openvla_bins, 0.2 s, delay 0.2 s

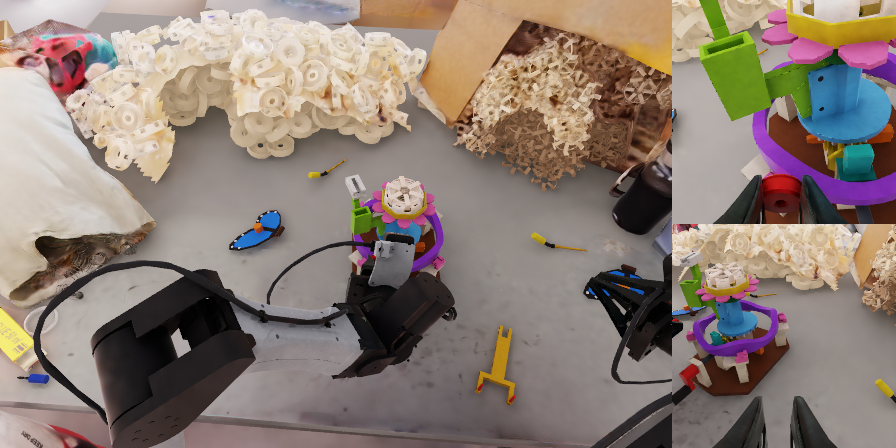R 359 80 608, -53 -51 67, 84 -39 37, 16. L 65 64 750, -3 -51 86, 99 11 10, 20. Camera 752, 0 -62 -78

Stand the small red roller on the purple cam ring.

128 128 128 128 128 128 42 138 128 134 131 131 126 0
